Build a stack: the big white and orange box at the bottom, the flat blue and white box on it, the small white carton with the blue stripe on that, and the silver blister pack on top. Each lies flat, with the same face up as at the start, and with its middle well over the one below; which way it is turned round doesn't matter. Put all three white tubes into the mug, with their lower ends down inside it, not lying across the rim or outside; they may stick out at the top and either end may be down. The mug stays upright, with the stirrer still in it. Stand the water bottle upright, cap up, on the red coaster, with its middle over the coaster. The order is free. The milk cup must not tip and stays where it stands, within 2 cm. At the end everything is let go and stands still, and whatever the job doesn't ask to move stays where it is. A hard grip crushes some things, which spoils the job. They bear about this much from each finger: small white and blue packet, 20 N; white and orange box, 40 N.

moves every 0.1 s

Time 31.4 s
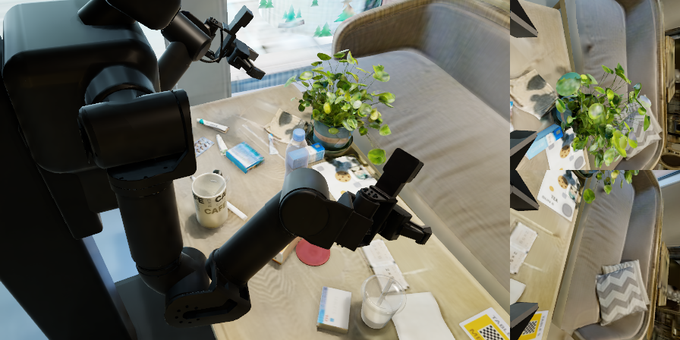C544 R576663388565556551563498422107e470663349 L508669536580559512516499401107e412665480

R487504490498496498479 L496510490501507503500
R474509480497492497479 L493521480502515507500
R459522464496490497484 L487536468504523512500
R451528457495488496500 L484543461506528514500
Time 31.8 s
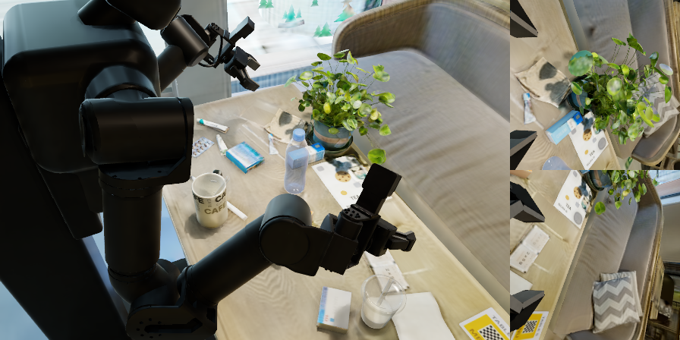C544 R565666381561554558573491432086e455661340 L505678527574567496491504400107e402663485

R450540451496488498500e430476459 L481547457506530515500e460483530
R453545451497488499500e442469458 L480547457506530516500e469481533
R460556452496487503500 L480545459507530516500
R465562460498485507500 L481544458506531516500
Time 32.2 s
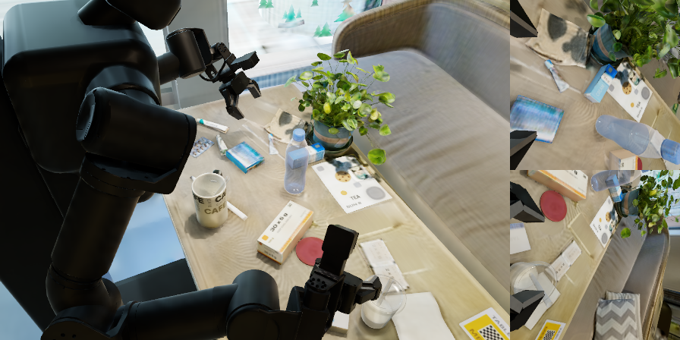C544 R548684365549555568585488449086e436652327 L498695510552582476449507414107e392656497

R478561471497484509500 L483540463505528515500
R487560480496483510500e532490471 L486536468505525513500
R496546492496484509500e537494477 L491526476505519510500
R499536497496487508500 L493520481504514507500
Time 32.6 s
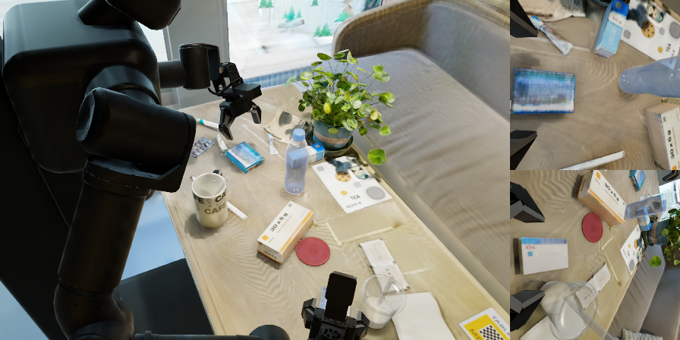C544 R543704358527562574595497467086e444649318 L493707499530590469426502433107e394652505

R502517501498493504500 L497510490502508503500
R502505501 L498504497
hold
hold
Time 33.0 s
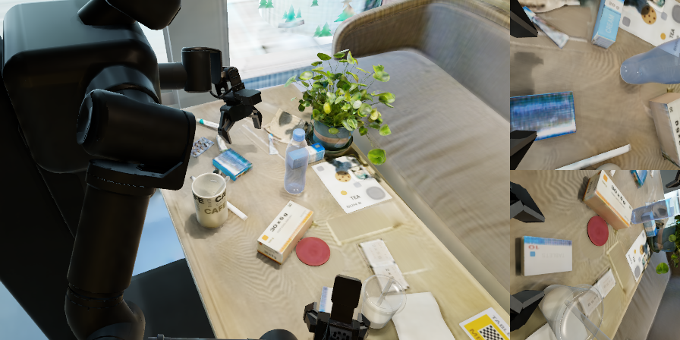C544 R543708358521564574596500473086e449649317 L492709497526591468422501438107e395652506

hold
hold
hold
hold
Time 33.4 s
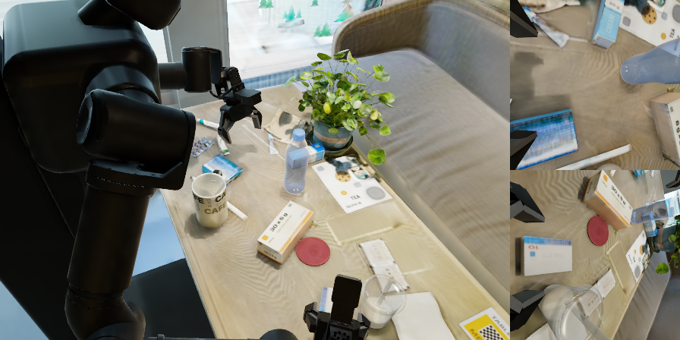C544 R543708358521564574596500473086e449649317 L492709497526591468421501438107e395652506

hold
L490505491501497501500
L480511483503495503500
L475522473502496504500
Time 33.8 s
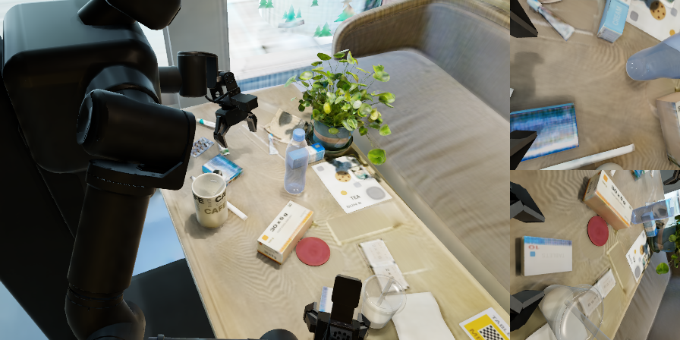C544 R543708358520564574596500473086e449649317 L488713494525593473424501434107e392653504

L477529472502496503500
L485529479501497502500
L493526486
L499520495
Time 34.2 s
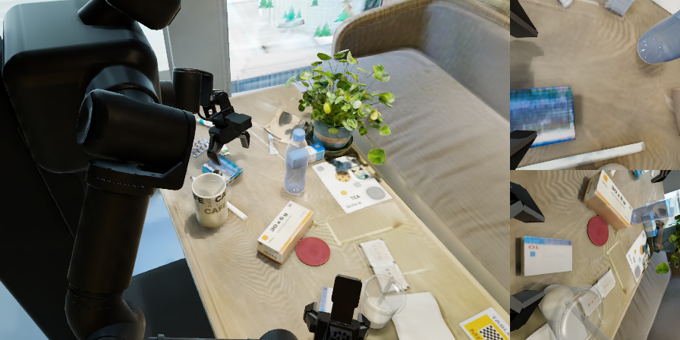C544 R543708358520564574596500473086e449649317 L483723487524594475427501432107e389655499

L499516496
L501508497500500501462
L501503498500500500462
L501502499501499500465
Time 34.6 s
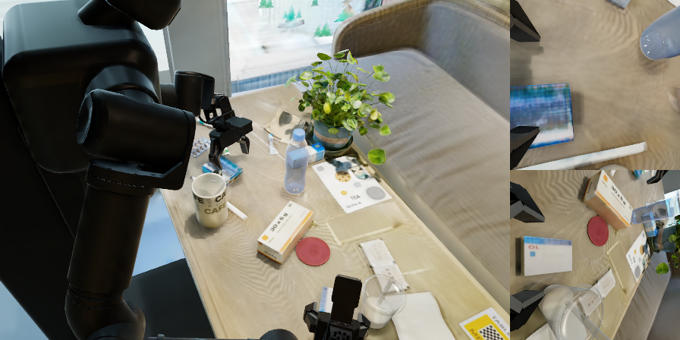C544 R543708358520564574596500473086e449649317 L483724486523594474426499433096e390655498

L499502500501499499470
L498503502502499500477
L500500500500500500500
L500500500500500500508
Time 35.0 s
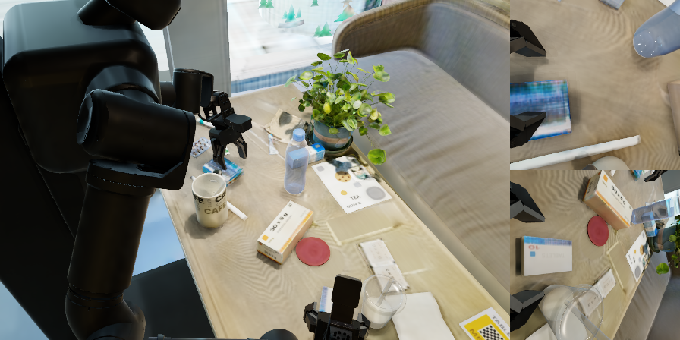C544 R543708358520564574596500473086e449649317 L483722485523593472425499433073e389655498

L499500500500500500513
L495500504500500500509
L496500504
L498499502
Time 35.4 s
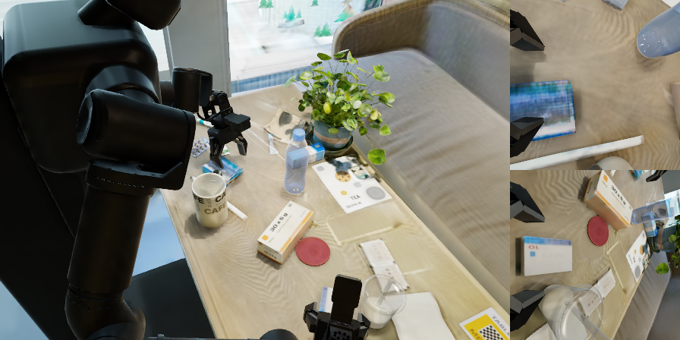C544 R543708358520564574596500473086e449649317 L482722486523593472425499433084e389654499

hold
hold
hold
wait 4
L493493496501497500519
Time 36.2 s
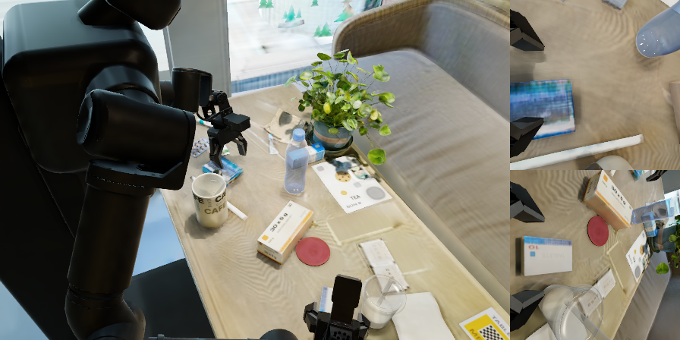C544 R543708358520564574596500473086e449649317 L482721486523593473426499433086e388654498

L486486491502494500519
L483499485501494500514
L484515483501494501500
L489520486500497502500
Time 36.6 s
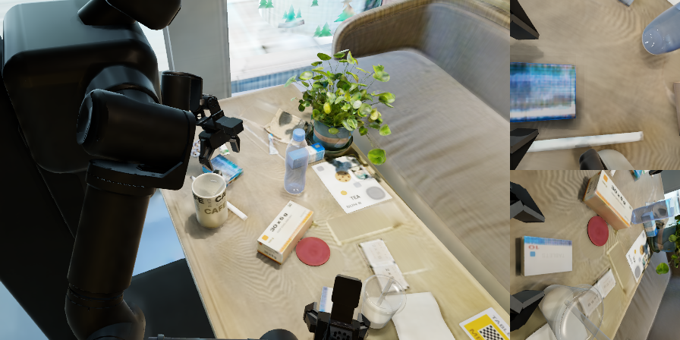C544 R543708358520564574596500473086e449649317 L476722482525594478432501427104e383654494

L496518491
L500510497499500500466
L501504497499500500466
L501501498500500500473
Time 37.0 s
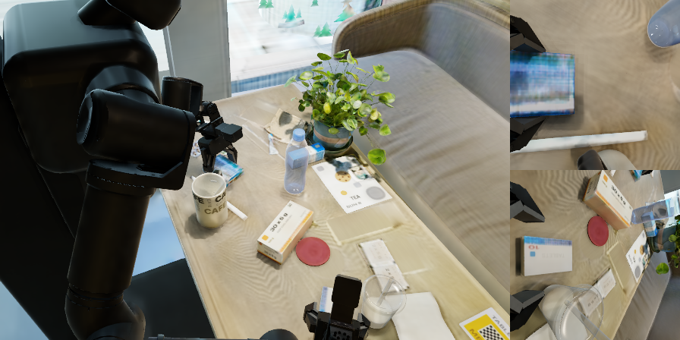C544 R543708358520564574596500473086e449649317 L476726480525594477432500427077e383655492

L500501499500500500492
L500501499500500500493
L500501499499500500493
L501485498499501500460
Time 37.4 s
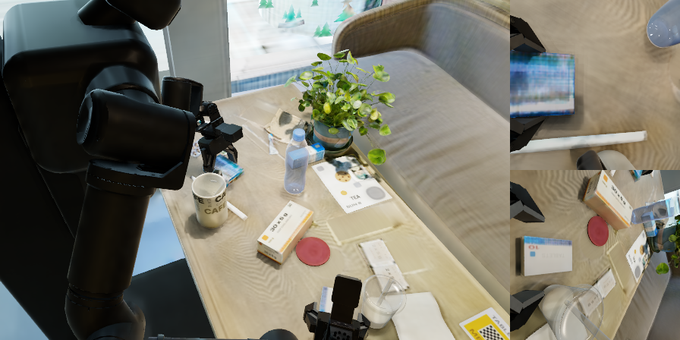C544 R543708358520564574596500473086e449649317 L476725480525594477432500427077e384655493

L502469498500503500460
L517453488501515499460
L528447478500526499490
L538449466501531498490
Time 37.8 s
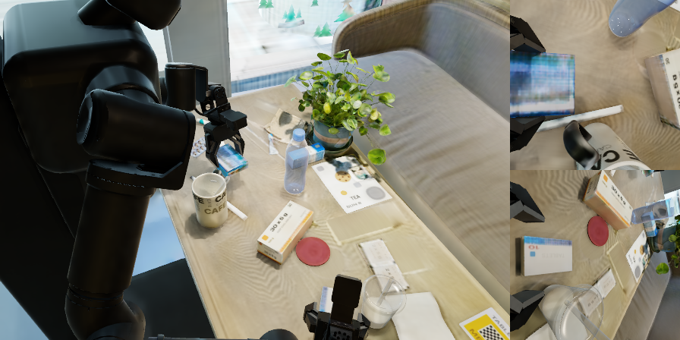C544 R543708358520564574596500473086e449649317 L482708473517594471416498445077e394654502

L540455458501531498490
L541464448501531498490
L542470446501529498490
L540480442500529498490
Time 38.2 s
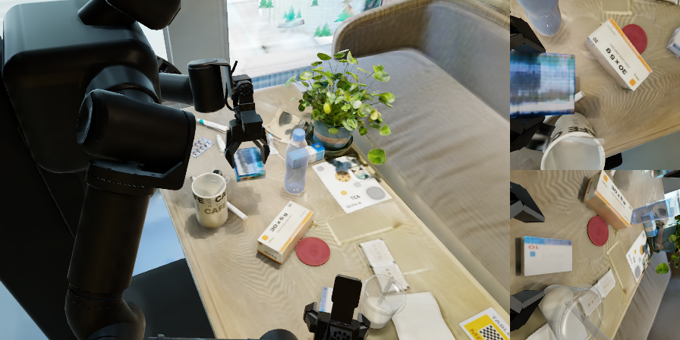C544 R543708358520564574596500473086e449649317 L497695452505594466401500485077e421655504

L541486441500529498490e575490489
L538498441501530500490e575484486
L540505443502531498490
L534517450501528499490
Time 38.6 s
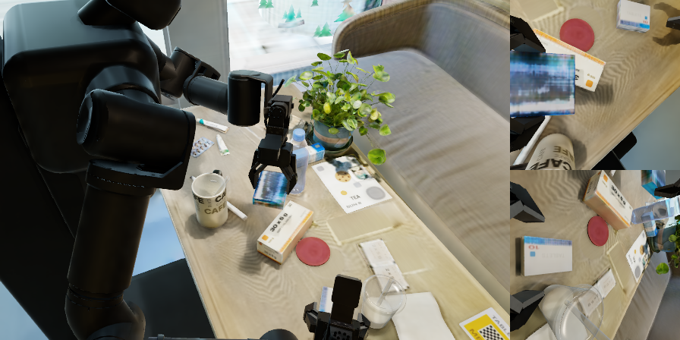C544 R543708358520564574596500473086e449649317 L512695428491594466404501528077e447651496

L529525457501525500490
L518528476502516500490e535482482
L510527489501508500490e522486492
L504517501502503500490
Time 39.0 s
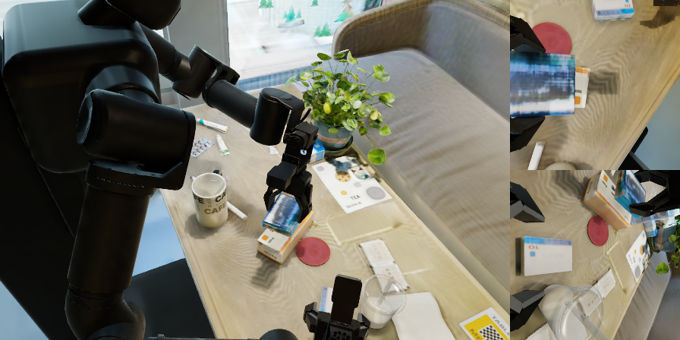C544 R543708358520564574596500473086e449649317 L518705418485594470411501546077e459646488

L501506500
hold
hold
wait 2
L500509501
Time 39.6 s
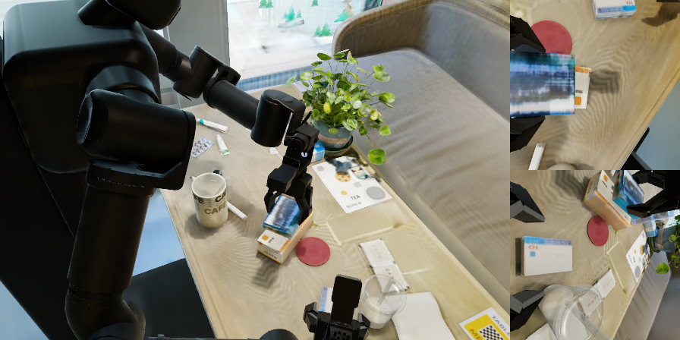C544 R543708358520564574596500473086e449649317 L518706418485594470412501547077e460645487

L499518502
L498519502
L498515500
L499507499500500500522
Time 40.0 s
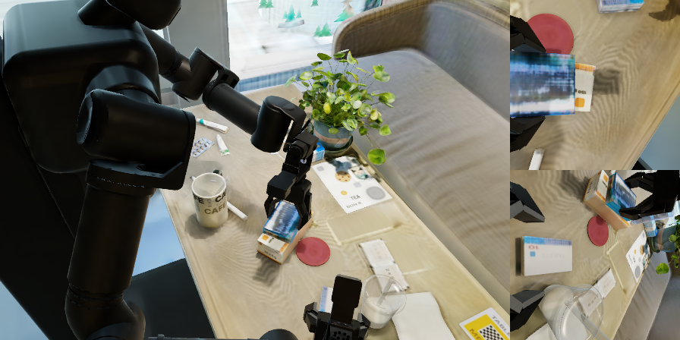C544 R543708358520564574596500473086e449649317 L518712419485594470412501547077e459646487

L498502500500500501522e504496503
L499500500500500500520e504495504
L501500502501500500507
hold
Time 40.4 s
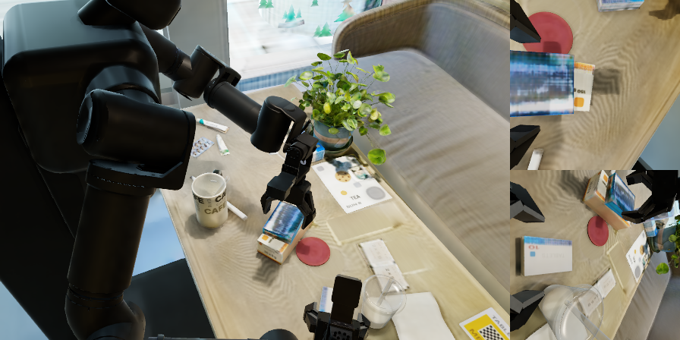C544 R543708358520564574596500473086e449649317 L518712418485594470412500547098e460645487

hold
hold
hold
R501514506 L500484500
R502528513 L500468501
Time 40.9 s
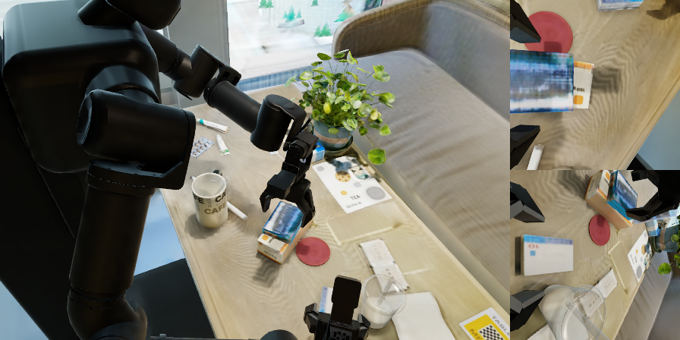C544 R544711359521564574596499474086e451650318 L518709419484594471412499547098e460645489

R502533516 L494464512498501499494
R503530515 L487470524498502500494
R503522511501499500494 L474485543498502502488
R502515509501499500494 L466493553497503502488e467491552
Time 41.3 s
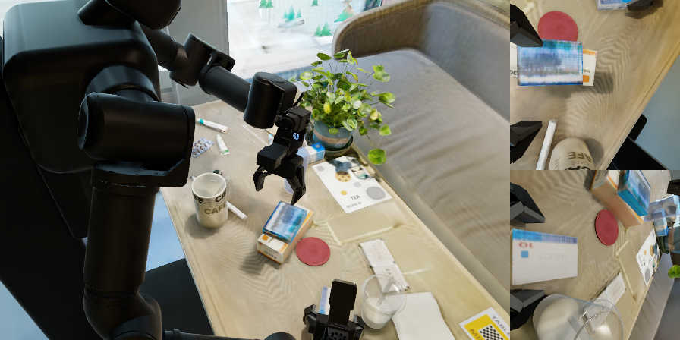C544 R544722364520564574597500474084e455653322 L510699430482593468413500549088e454642501

R502508505500500500488 L460503562498503502488e458489554
R501503504500501500488 L460506562498504501488
R500500502500501500488 L458509560498503502489
R499500501500500500488 L459511561498502502493
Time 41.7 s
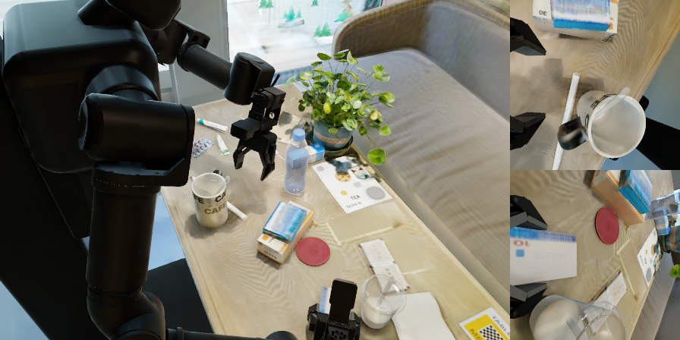C544 R545723365520564574597500474069e456653323 L494702455478592466416500554073e436637520

R499501500500500500491 L459512559498503502500
R499501500500500500495 L458512560499503502500
R499494500 L458513560499502502500
R500487500 L458513561498502502500
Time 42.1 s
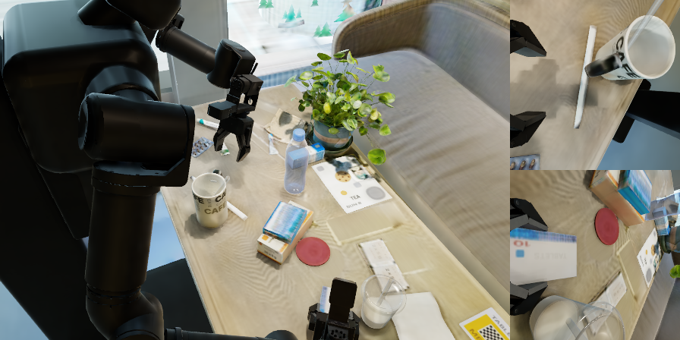C544 R545722365520564574597500474066e455653323 L478706479475590465418500558072e420629530

R500477500501500500506 L458513561
R501473500 L458513561499501502500
R501473499 L460512556499502502500e478490505
R501474499 L464512552499502501500e483494502
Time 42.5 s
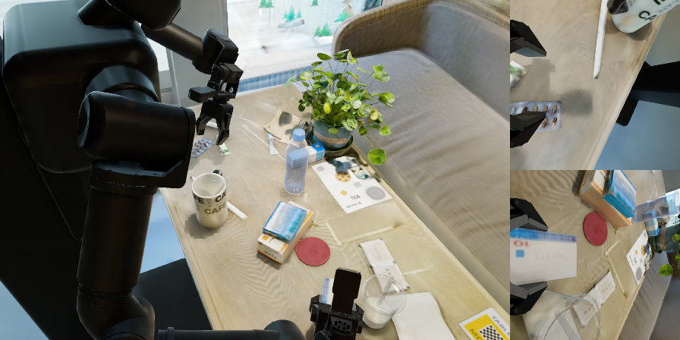C544 R545712366520564574596501474066e452652321 L462711502472589463421500561072e410623534

R500484499 L473510538
R500494500 L479507530500500501500
L489503515
L496502506
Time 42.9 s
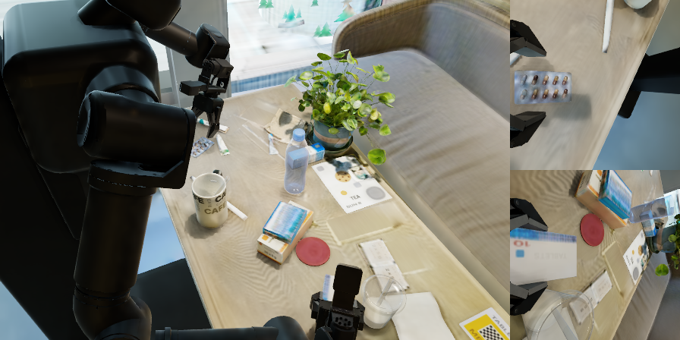C544 R545710365520564574597500474066e451651320 L455713512472589463421500561072e408621534

hold
hold
R493492511500501499500
R486486521
R477479535500503500500
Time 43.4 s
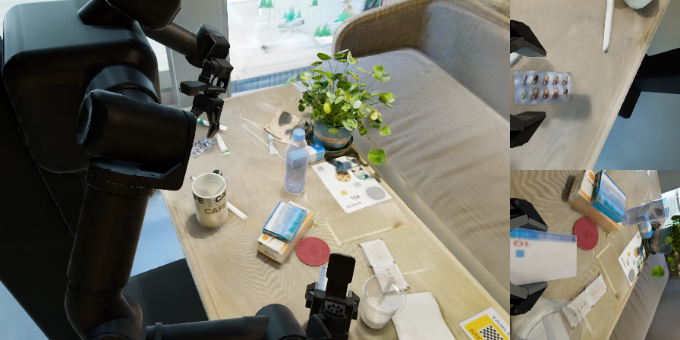C544 R541706371522564574596500472066e446651321 L455713512472589463421500561072e408621534

R473474544500504500500
R469471552501504500500
R469472552501504500500
R469473554501505500500e478496507
